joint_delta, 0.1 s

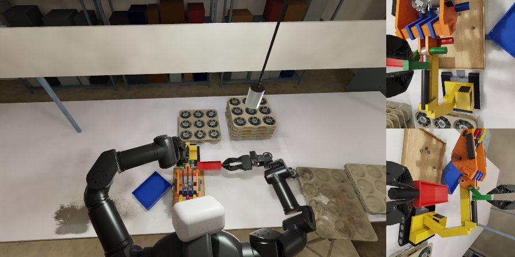R joints -32 -52 25 -82 -29 -4 75, 505 -204 221, 16 89 -42, 97 -6 22, 18. L joints -126 28 -110 -101 -114 -53 36, 509 25 313, 23 -27 -94, 97 -4 25, 16. Camera -57 16 1258, 64 -3 -77, -5 -100 0

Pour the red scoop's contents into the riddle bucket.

R631527429561470424472482 L502499499503495503496484
